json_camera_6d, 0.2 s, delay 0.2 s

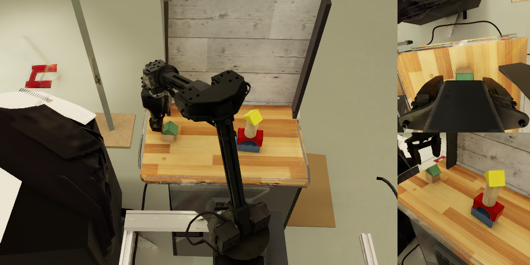R -90 -34 948, 1 60 80, 16 -79 59, 55. Camera 809, 0 -60 -80
{"arm": {"position": [-0.090, -0.034, 0.948], "rotation": [-0.987, -0.125, 0.101, 0.160, -0.788, 0.594], "gripper": 0.055}}

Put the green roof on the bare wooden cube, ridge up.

{"arm": {"position": [-0.106, -0.041, 0.939], "rotation": [-0.988, -0.114, 0.105, 0.155, -0.780, 0.607], "gripper": 0.056}}
